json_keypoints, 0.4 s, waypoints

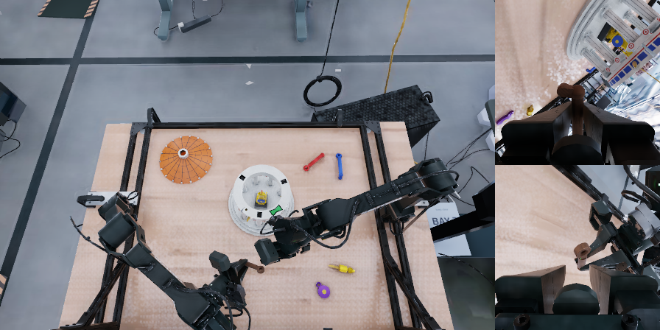R -168 -34 174, -35 57 -74, -27 69 67, 28. L -176 33 118, 65 -64 -40, 69 28 67, 12. Camera -265 1 1040, 41 3 -91, 1 -100 -2
{"right": {"points": [-125.4, -103.3, 262.9, -161.3, -50.9, 158.3, -174.2, -17.9, 190.0]}, "left": {"points": [-254.0, 109.7, 166.6, -164.8, 37.1, 128.9, -187.2, 28.1, 107.1]}}

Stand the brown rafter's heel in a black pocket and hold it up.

{"right": {"points": [-125.5, -103.2, 262.9, -161.5, -50.4, 158.8, -174.0, -18.5, 189.4]}, "left": {"points": [-255.7, 101.6, 164.6, -169.5, 26.1, 127.7, -182.6, 20.7, 113.6]}}
